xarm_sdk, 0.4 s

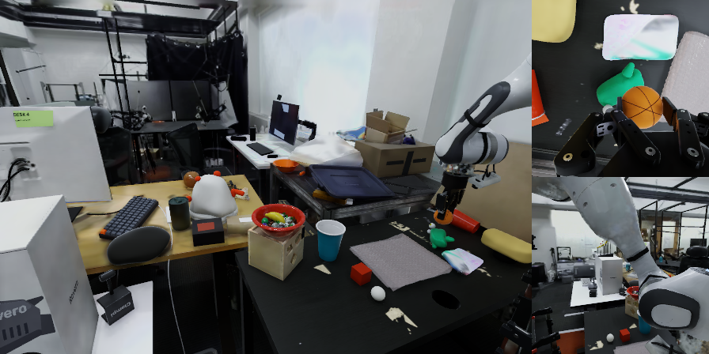R 456 -451 140, -1 3 -100, 18 98 2, 57. Camera 239 595 597, 72 -60 -35, -64 -77 0
arm.set_servo_cartesian([456.0, -451.0, 140.0, 178.6, -0.9, 169.9])
arm.set_gripper_position(544)

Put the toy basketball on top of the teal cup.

arm.set_servo_cartesian([485.3, -408.0, 158.8, 179.8, -0.1, 170.4])
arm.set_gripper_position(163)
